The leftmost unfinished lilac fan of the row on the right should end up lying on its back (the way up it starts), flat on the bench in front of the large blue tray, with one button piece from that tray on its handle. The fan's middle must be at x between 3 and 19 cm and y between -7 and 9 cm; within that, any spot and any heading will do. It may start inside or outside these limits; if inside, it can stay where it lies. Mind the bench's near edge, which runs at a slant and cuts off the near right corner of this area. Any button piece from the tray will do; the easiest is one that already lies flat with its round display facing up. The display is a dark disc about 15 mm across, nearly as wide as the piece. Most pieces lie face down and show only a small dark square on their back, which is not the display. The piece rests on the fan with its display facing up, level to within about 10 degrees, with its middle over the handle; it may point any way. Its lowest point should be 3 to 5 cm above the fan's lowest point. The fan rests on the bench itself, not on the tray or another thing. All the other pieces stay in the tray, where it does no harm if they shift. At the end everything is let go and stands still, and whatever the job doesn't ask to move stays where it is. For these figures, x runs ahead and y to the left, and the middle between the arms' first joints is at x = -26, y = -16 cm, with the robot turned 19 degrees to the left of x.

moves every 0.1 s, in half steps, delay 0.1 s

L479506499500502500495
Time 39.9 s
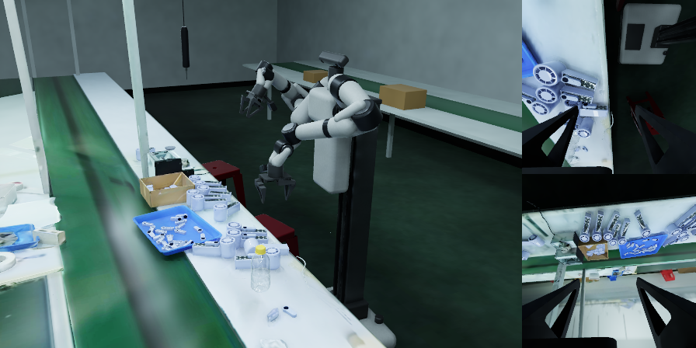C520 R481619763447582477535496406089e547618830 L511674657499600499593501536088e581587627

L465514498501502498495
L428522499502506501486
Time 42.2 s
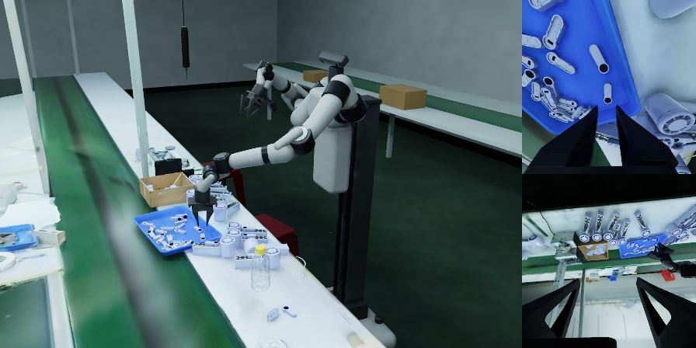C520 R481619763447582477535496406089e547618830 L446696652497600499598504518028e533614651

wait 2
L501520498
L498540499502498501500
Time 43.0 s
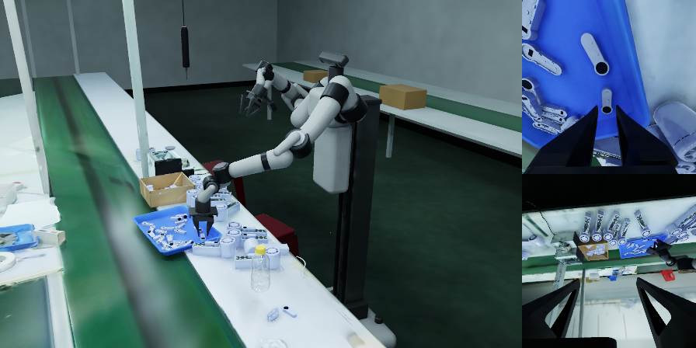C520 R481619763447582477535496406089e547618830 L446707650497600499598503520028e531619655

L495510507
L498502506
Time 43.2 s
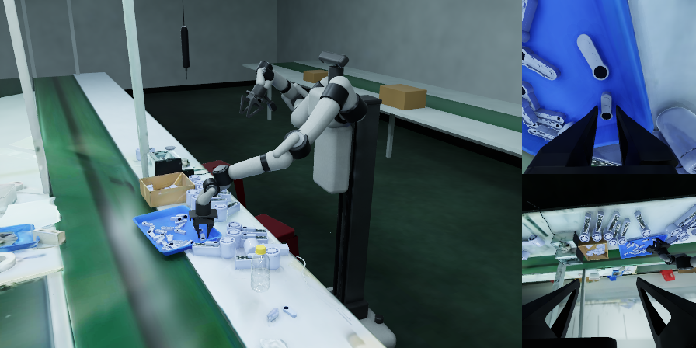C520 R481619763447582477535496406089e547618830 L446708651497600499598503519028e530619656

L498500506
L499500504
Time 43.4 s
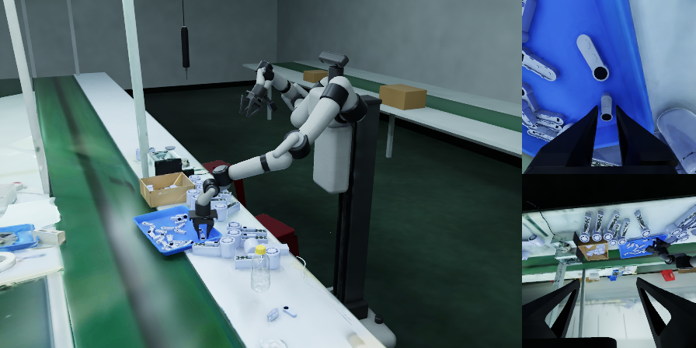C520 R481619763447582477535496406089e547618830 L446708651497600499598504519028e530619656

hold
L499500504
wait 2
L499498502499500502495
L499498502500500500495
L500500500500500500490
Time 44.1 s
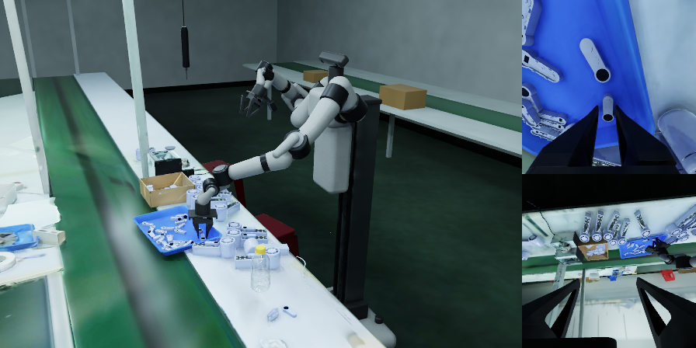C520 R481619763447582477535496406089e547618830 L445708652495600499598505519021e530619656

L504502495498498499490
L501500498500500500490
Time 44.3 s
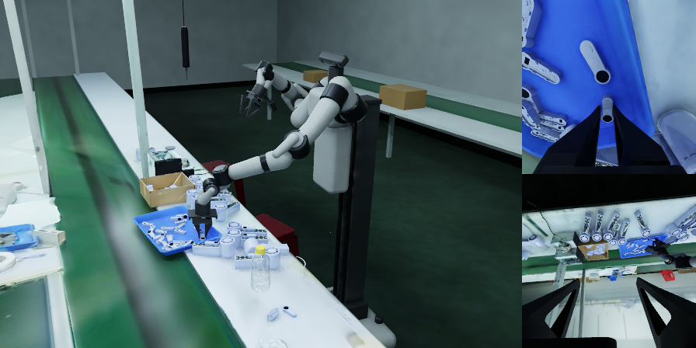C520 R481619763447582477535496406089e547618830 L445708652496600499598505519017e530619656

L500498500500500500491
L501500498500500500495
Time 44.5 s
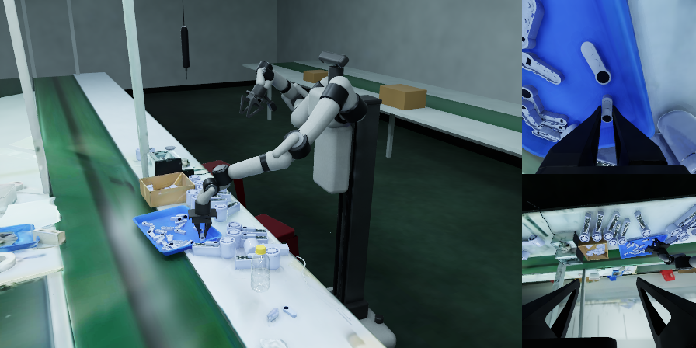C520 R481619763447582477535496406089e547618830 L445708652495600499598505519017e530619656

L501500498500500500495
L501476498500500500495
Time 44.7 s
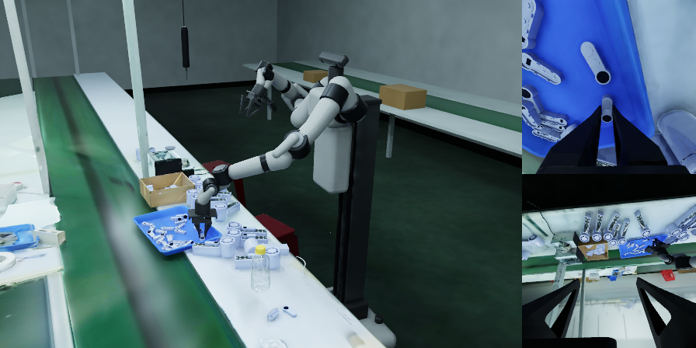C520 R481619763447582477535496406089e547618830 L445708652495600499598505519017e531619656

L501454498500500500505
L508420514
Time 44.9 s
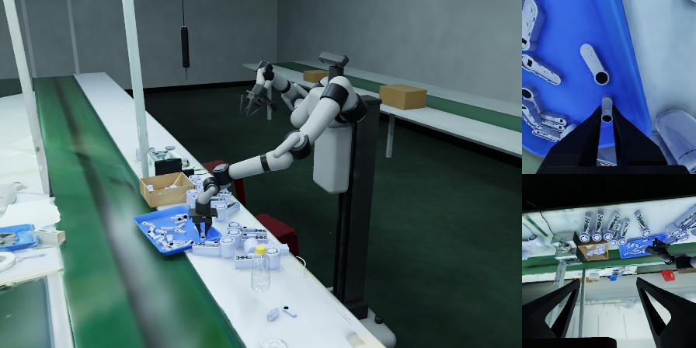C520 R481619763447582477535496406089e547618830 L446705653496600500598504518017e532618653

L511390528
L527406567
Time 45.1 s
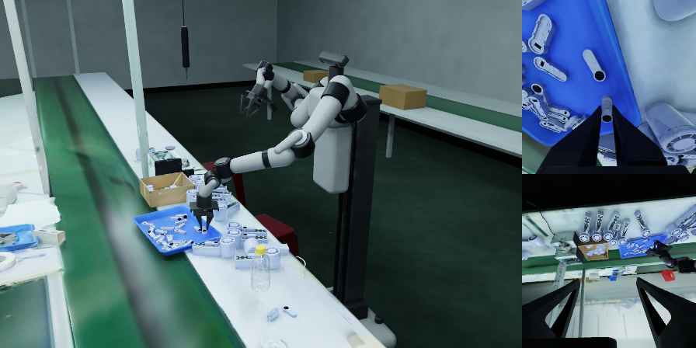C520 R481619763447582477535496406089e547618830 L448692658495600499598505519017e535612648

L540438595
L553476617
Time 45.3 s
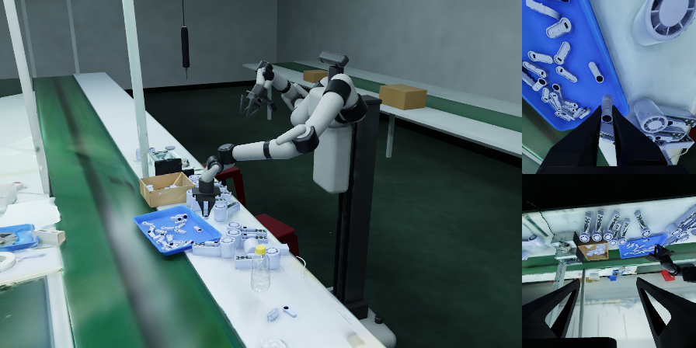C520 R481619763447582477535496406089e547618830 L450687665494600498598506519017e536611647

L555494622
L550496625
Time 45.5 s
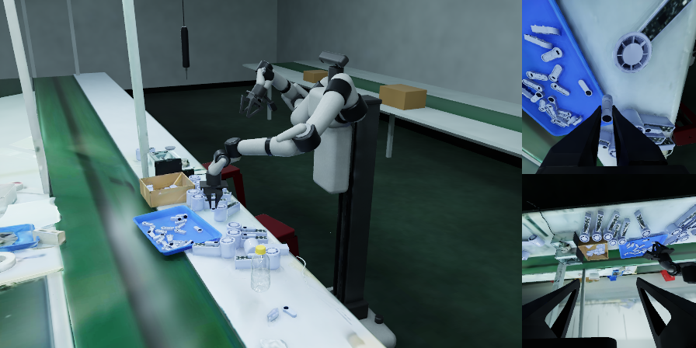C520 R481619763447582477535496406089e547618830 L457688677497600498598504520017e537611647

L546494632
L543500628
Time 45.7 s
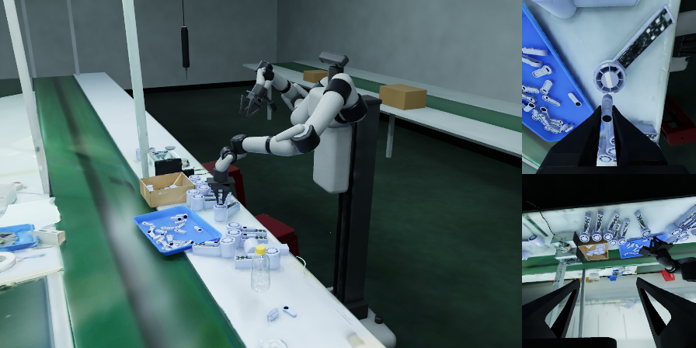C520 R481619763447582477535496406089e547618830 L462688689496600498598504520017e535612650

L540506619
L526518580
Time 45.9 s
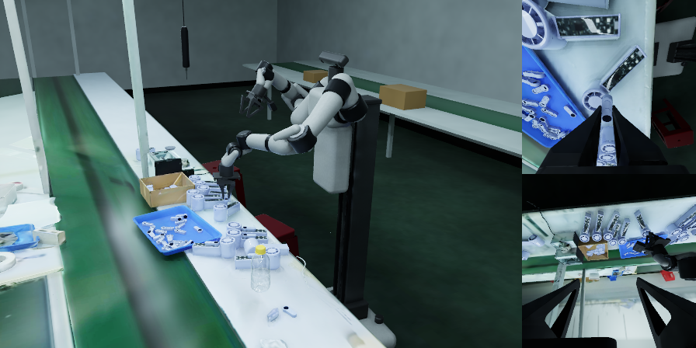C520 R481619763447582477535496406089e547618830 L466688700496600498598504520017e533614653

L518528551
L504518518
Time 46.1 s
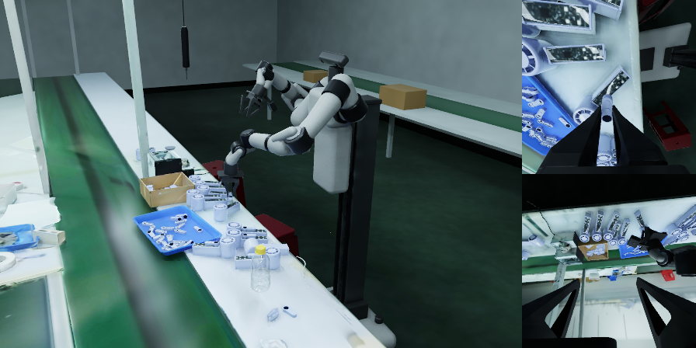C520 R481619763447582477535496406089e547618830 L468690708496600500598504518017e532616656

L499508502
hold
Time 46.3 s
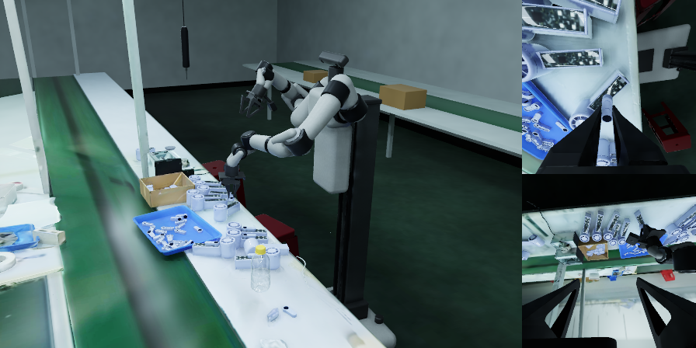C520 R481619763447582477535496406089e547618830 L469691707497600500598503519017e532617656

hold
hold
hold
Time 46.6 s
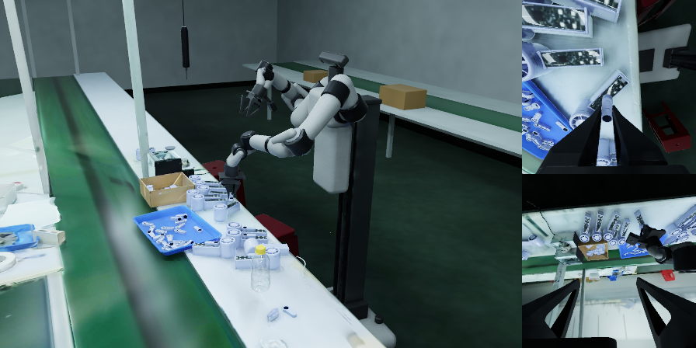C520 R481619763447582477535496406089e547618830 L469691707496600499598504519017e532617656

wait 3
L502514507
L503526514
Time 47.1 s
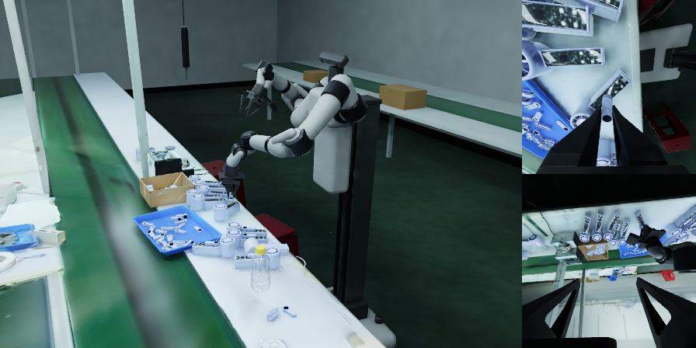C520 R481619763447582477535496406089e547618830 L468692707495600499598505519017e531617657

L505532515
L505526510
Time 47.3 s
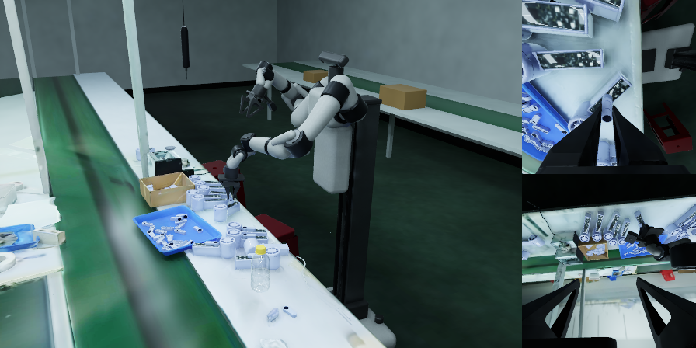C520 R481619763447582477535496406089e547618830 L469696708496600499598504519017e531619658

L501518504
L501514504
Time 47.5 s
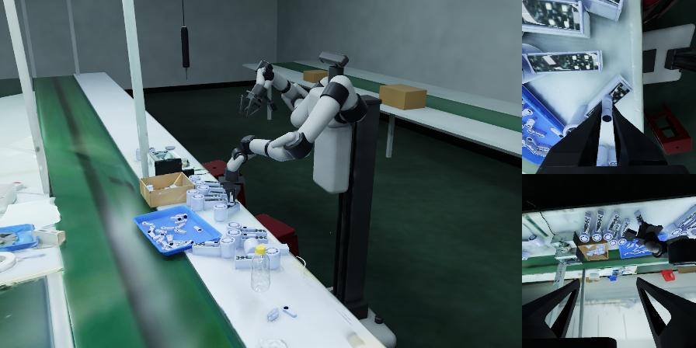C520 R481619763447582477535496406089e547618830 L469698708496600499598504520017e532621659

L501508504
L501502504
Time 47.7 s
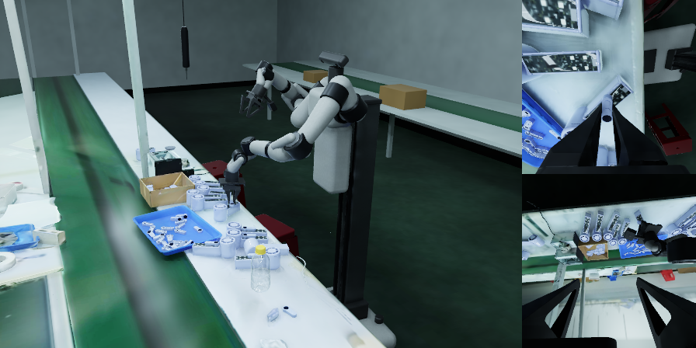C520 R481619763447582477535496406089e547618830 L469698708496600499598504520017e532621659

hold
hold
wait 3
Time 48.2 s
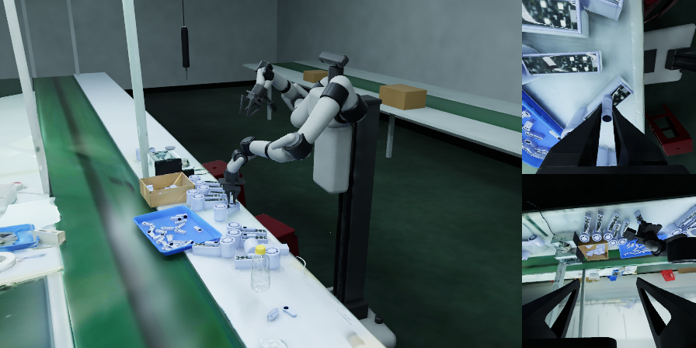C520 R481619763447582477535496406089e547618830 L469698709496600499598504520017e532621659

hold
hold
L500500500500500500515
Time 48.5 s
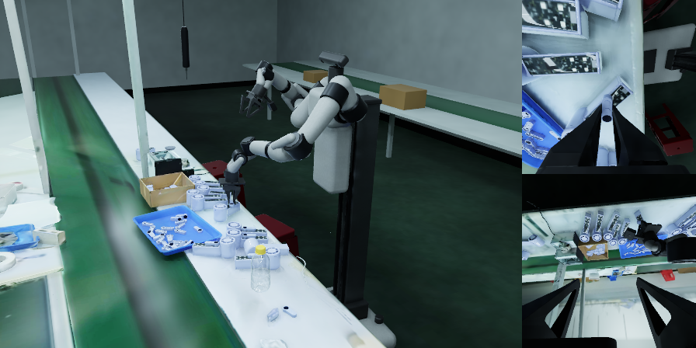C520 R481619763447582477535496406089e547618830 L469698709496600499598504519017e532621659

L500500500500500500515
L500500500500500500510
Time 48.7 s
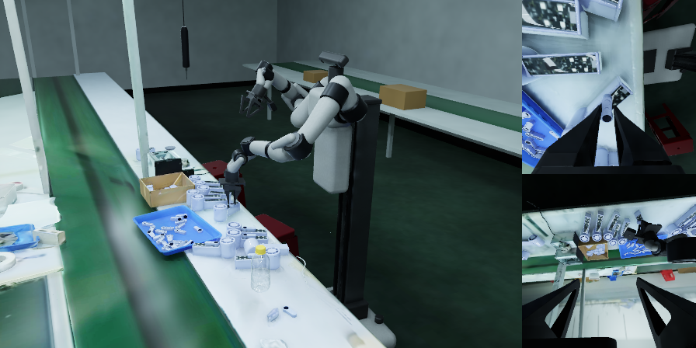C520 R481619763447582477535496406089e547618830 L469698709496600499598504519030e532621659

hold
hold
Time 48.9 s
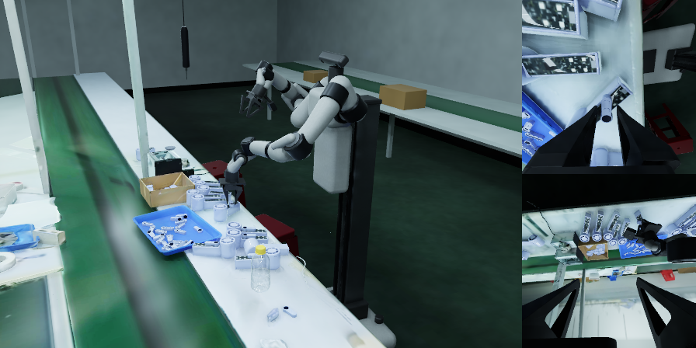C520 R481619763447582477535496406089e547618830 L469698709496600499598504519031e532621659

hold
L500484500
L500466500
L500436500
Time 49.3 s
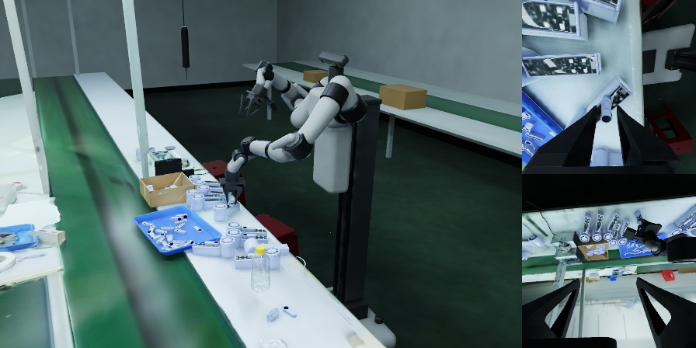C520 R481619763447582477535496406089e547618830 L469695711495600500598505518031e531619658

L498414493
L500424489
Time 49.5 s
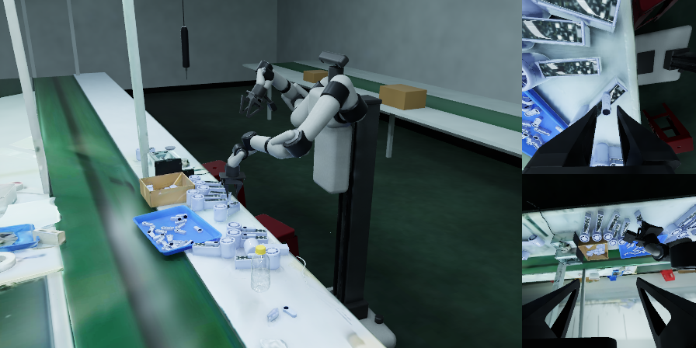C520 R481619763447582477535496406089e547618830 L469687711495600499598505517031e530615657

L501444492
L503472492
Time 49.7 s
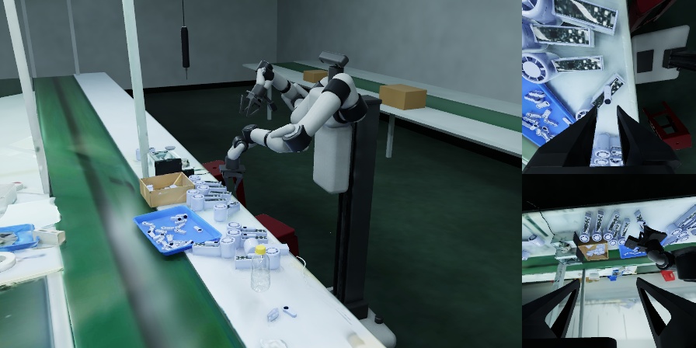C520 R481619763447582477535496406089e547618830 L469683711495600499598505517031e530612657

L503488492
L505498493
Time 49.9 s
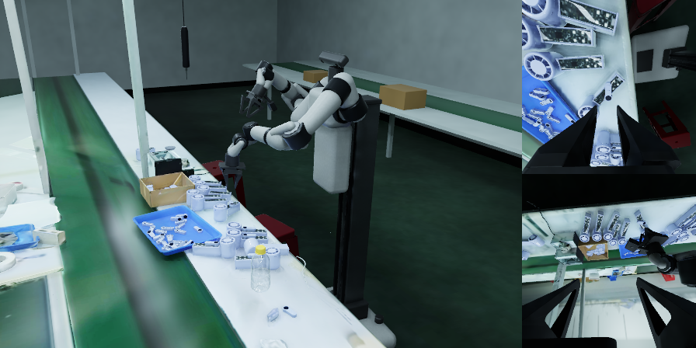C520 R481619763447582477535496406089e547618830 L469682710495600499598505517031e530611656

L504498495
L503496497
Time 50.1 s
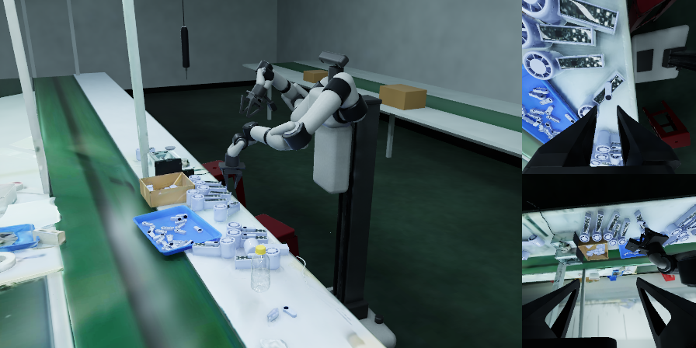C520 R481619763447582477535496406089e547618830 L469682710495600499598505518031e530611656

L503496497
L501496496
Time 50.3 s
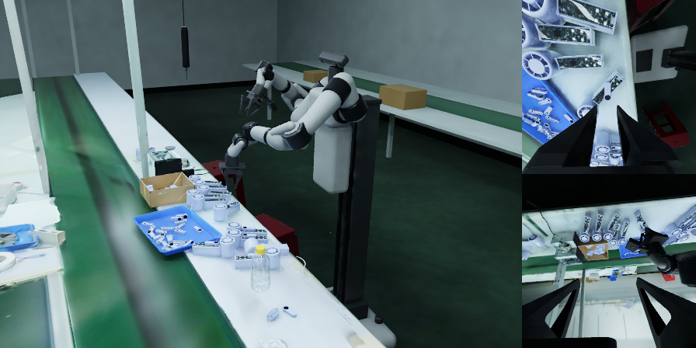C520 R481619763447582477535496406089e547618830 L469682710496600499598504518031e530611656

L501498498
L501500498
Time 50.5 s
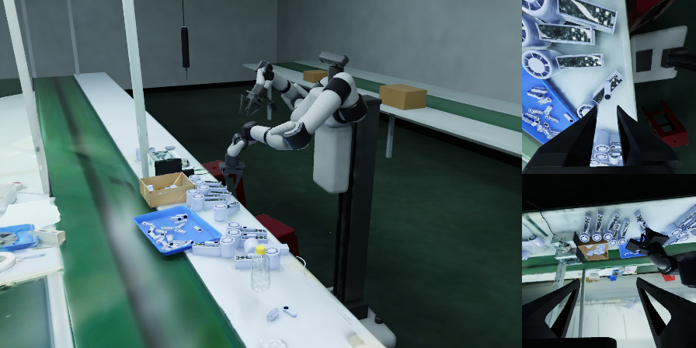C520 R481619763447582477535496406089e547618830 L469682710496600499598504518031e530611656

hold
hold
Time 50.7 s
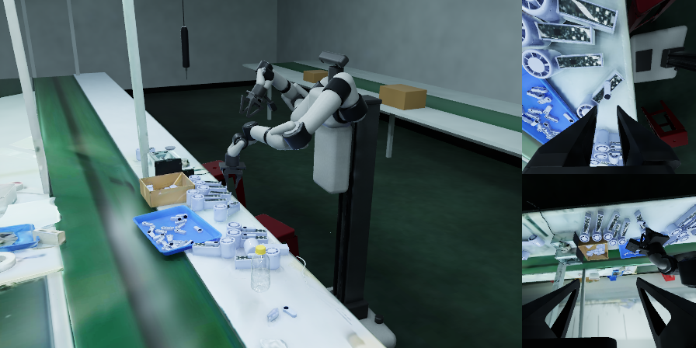C520 R481619763447582477535496406089e547618830 L469682710496600499598504518031e530611656

hold
hold
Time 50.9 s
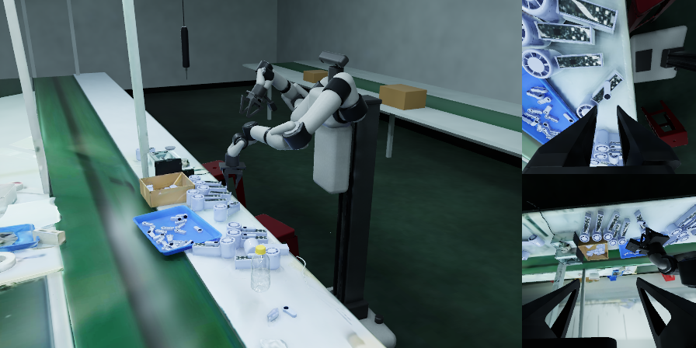C520 R481619763447582477535496406089e547618830 L469682710496600499598504518031e530611656

hold
hold
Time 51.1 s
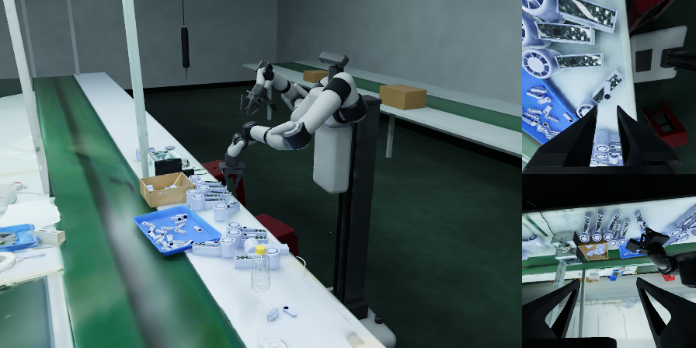C520 R481619763447582477535496406089e547618830 L469682710496600499598504518031e530611656

hold
hold
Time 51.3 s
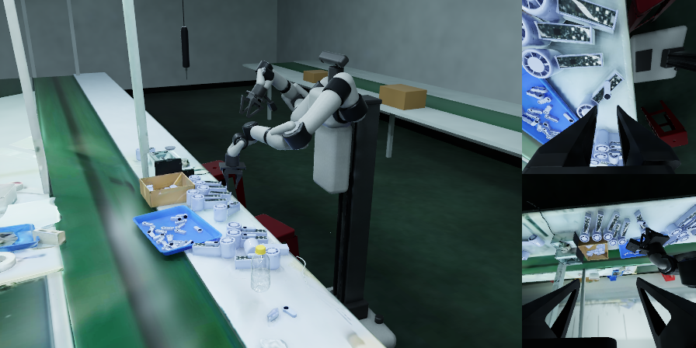C520 R481619763447582477535496406089e547618830 L469682710496600499598504518031e530611656

hold
hold
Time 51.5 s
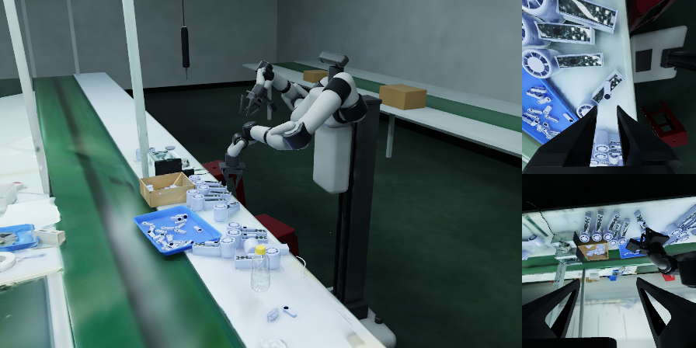C520 R481619763447582477535496406089e547618830 L469682710496600499598504518031e530611656

hold
hold
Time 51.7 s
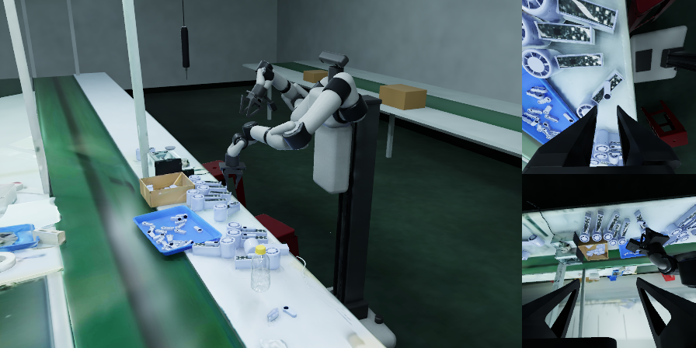C520 R481619763447582477535496406089e547618830 L469682710496600499598504518031e530611656

done
